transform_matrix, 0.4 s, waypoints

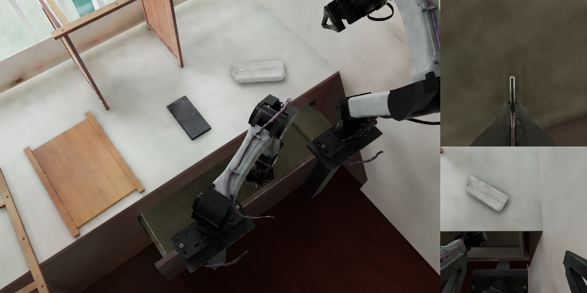R 188 -289 318, 46 -2 -89, 0 -100 2, 90. L 118 -41 -313, 2 3 -100, -51 -86 -4, 3. Camera -205 355 1013, 35 -25 -90, -58 -81 0
right matrix: 0.890 0.002 0.457 0.188 0.010 -1.000 -0.015 -0.289 0.457 0.018 -0.889 0.318; gripper: 0.090
left matrix: 0.863 -0.506 0.019 0.118 -0.506 -0.862 0.031 -0.041 0.001 -0.037 -0.999 -0.313; gripper: 0.003

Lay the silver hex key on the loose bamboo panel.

right matrix: 0.889 0.002 0.457 0.188 0.010 -1.000 -0.015 -0.289 0.457 0.018 -0.889 0.318
left matrix: 0.859 -0.512 0.010 0.123 -0.512 -0.859 -0.006 -0.058 0.012 0.000 -1.000 -0.298; gripper: 0.000
